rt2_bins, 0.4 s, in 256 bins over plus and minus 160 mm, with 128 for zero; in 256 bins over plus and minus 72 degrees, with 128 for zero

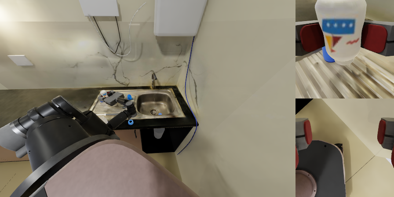R 221 -259 -270, 41 -3 -91, -9 -100 -1, 106. L 343 806 97, 2 97 -26, 100 -3 -3, 18. Base. Head 35 42. Camera 63 43 645, 61 43 -67, 58 -81 0

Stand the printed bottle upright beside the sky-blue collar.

0 128 128 128 128 128 128 0 131 80 143 134 178 104 250 128 128 128 128 128
